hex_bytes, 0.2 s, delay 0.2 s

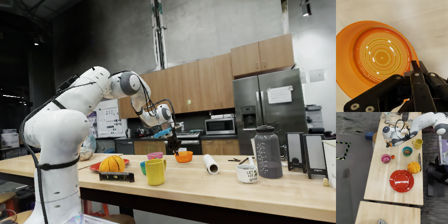R 32 241 1136, 18 97 -15, -72 24 65, 2. Camera 291, 0 -4 100, 99 11 0

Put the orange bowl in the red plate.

8017F87E5800800800FF5
